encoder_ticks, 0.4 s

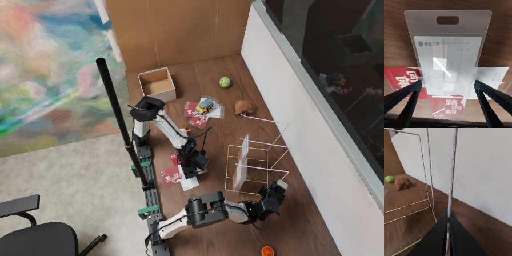R joints -4 126 72 42 -41 -7, 568 -175 149, 78 61 -16, 62 -79 -1, 3. L joints -47 104 57 -44 1 -53, 201 39 19, -1 1 -100, 12 -99 -1, 91. Camera 101 -458 1240, 13 51 -85, 97 -24 0
2005,3486,2865,2527,1576,1969,3,1512,3227,2695,1547,2060,1449,91

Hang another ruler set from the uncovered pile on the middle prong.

2005,3486,2865,2527,1576,1969,0,1512,3238,2687,1560,2062,1450,91
